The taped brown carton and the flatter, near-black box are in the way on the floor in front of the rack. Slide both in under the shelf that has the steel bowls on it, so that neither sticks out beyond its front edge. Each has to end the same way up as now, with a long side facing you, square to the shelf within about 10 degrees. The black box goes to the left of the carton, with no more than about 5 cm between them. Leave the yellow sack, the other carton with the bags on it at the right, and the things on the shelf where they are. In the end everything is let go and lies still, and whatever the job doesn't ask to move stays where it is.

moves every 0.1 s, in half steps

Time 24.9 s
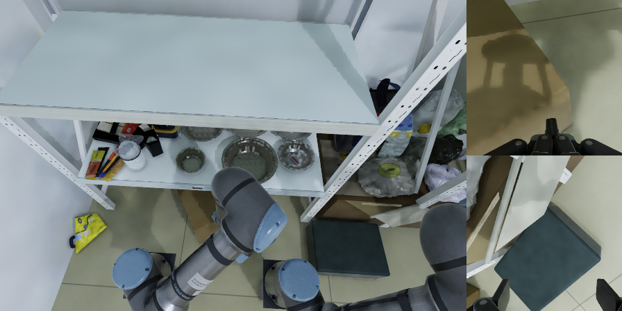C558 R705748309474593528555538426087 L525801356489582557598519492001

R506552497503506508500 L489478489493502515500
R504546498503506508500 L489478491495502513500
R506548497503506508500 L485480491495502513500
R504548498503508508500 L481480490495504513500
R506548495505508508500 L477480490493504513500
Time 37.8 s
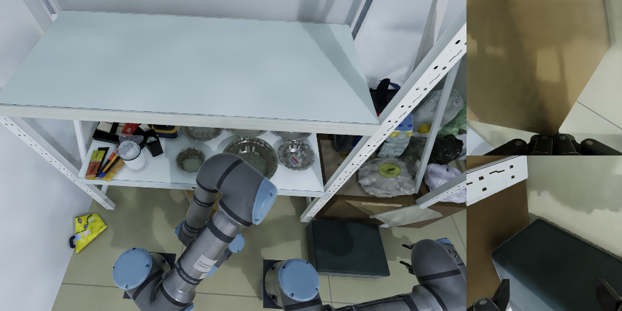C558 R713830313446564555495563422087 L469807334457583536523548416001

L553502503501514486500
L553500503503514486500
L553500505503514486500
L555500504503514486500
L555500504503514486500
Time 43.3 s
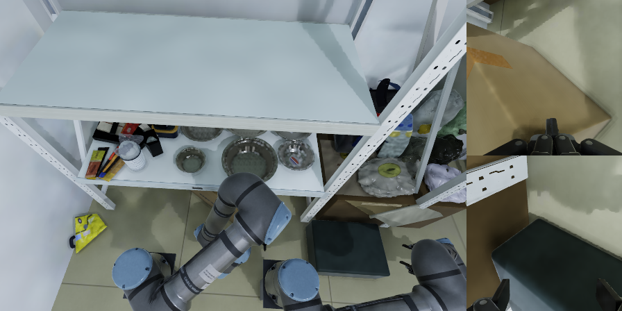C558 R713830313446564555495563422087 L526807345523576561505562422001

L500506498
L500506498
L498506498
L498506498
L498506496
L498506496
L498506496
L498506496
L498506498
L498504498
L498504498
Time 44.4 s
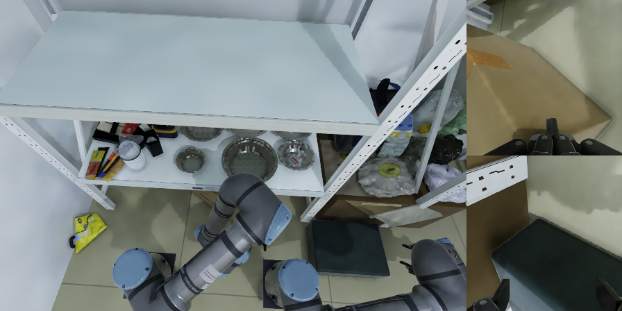C558 R713830313446564555495563422087 L526807345523575561505562422001

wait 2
L491502491502500500500
L482502482504500500500
L475502472506500499500
L470502467506500499500
L468502463508500499500
L475500470506500499500
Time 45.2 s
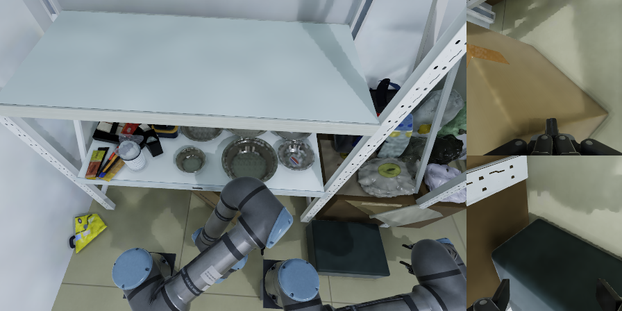C558 R713830313446564555495563422087 L523808341524573564505564424001

L470500485508500499500
L468500499508500499500
L463500508510500499500
L461500514510500499500
L461500516510498501500
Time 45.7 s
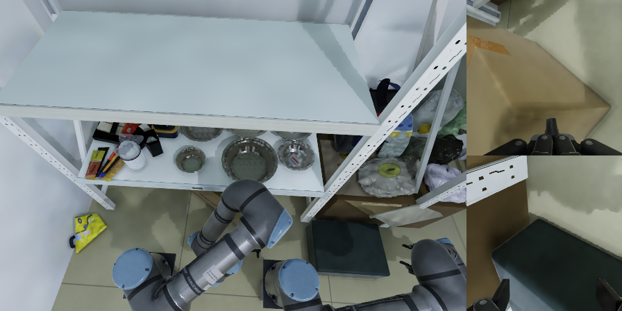C558 R713830313446564555495563422087 L519807341524570567506568427001

L463500516508498501500
L471500513506498501500
L475500515506498501500
L480500516
L482500518506500501500
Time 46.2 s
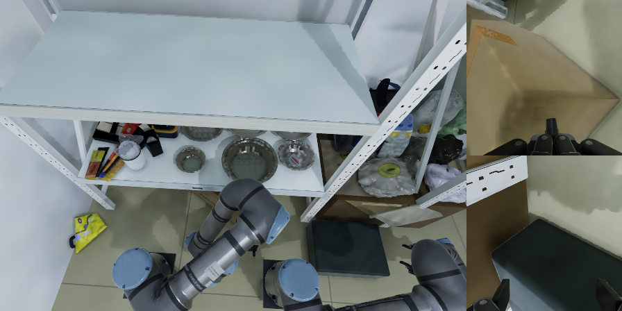C558 R713830313446564555495563422087 L515807343524568570506570429001

L486500520
L488500519
L490500517504500500500
L491500515
L491500513504498500500
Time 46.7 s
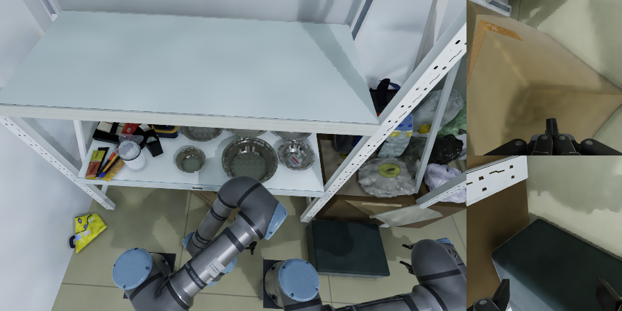C558 R713830313446564555495563422087 L513807346523566571506572431001

L491500513
L493500513
L493500511504500500500
L493500511
L495500509
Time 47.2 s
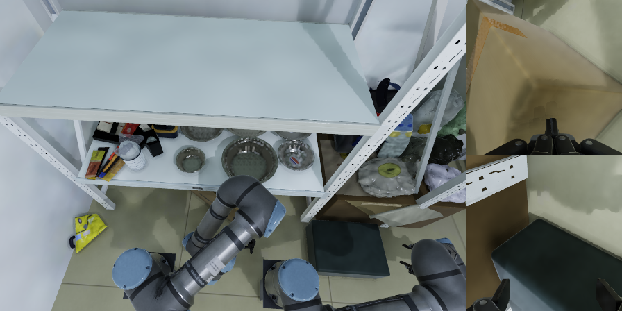C558 R713830313446564555495563422087 L512807347523565572506573432001

L495502509
L495502509502500500500
L495502509
L495500509
L495500509502498502500
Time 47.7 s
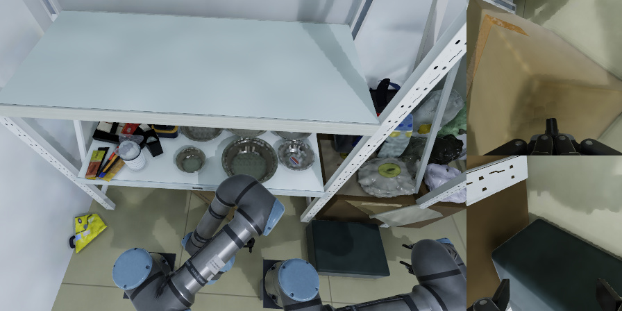C558 R713830313446564555495563422087 L511807348523564573506574433001

L495500509
L495500509
L495500509502500502500
L497500506
L496500504
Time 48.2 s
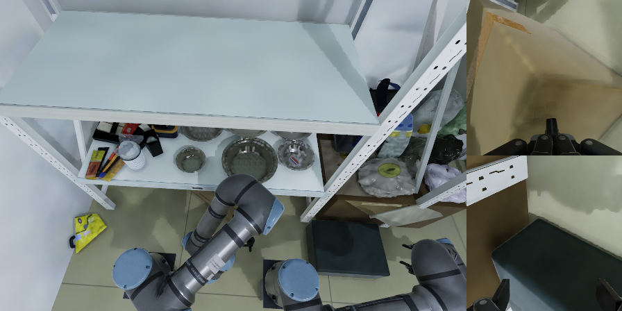C558 R713830313446564555495563422087 L511807349523564574506575434001

hold
hold
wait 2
L507500509504498500500
L516500518508498499500
L523500528510498499500
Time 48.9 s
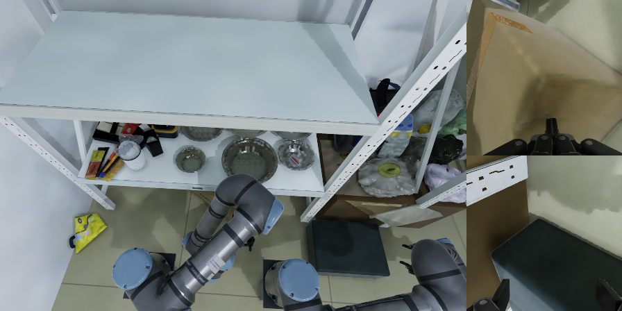C558 R713830313446564555495563422087 L511807351523562575506576435001

L527500531512498501500
L530500535512498501500
L532498537514498501500
L534498539514498501500
L527496531512498501500
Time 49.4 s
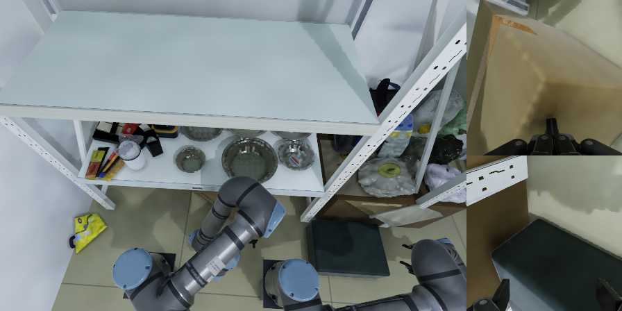C558 R713830313446564555495563422087 L515807355522558579507579440001

L529496529512498501500
L529496529512498501500
L531498531512498501500
L534498533512498501500
L536498534512498501500
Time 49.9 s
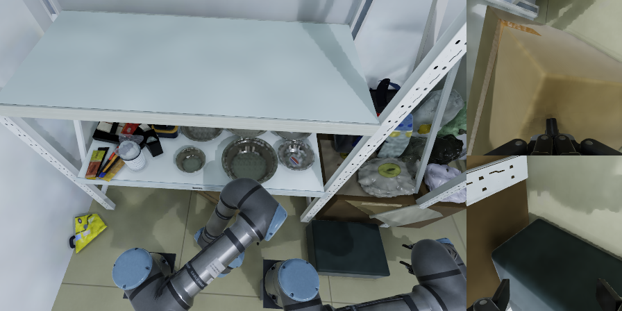C558 R713830313446564555495563422087 L520807360521552583507583445001

L536498534514498501500
L538498534514498501500
L529500527510498501500
L529500527510498501500
L529500527510498501500
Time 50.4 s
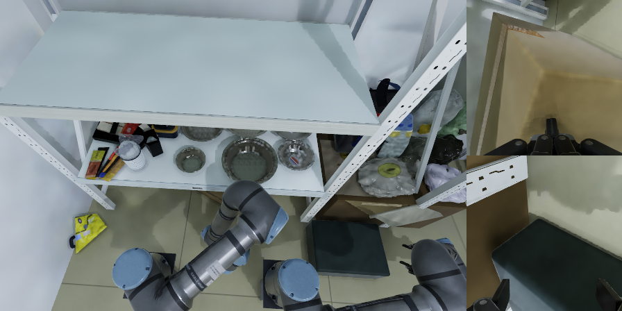C558 R713830313446564555495563422087 L524807365520547586507587450001

L531500531512498501500
L534498533512498501500
L536498534514498501500
L536498534514498501500
L536498534514498501500
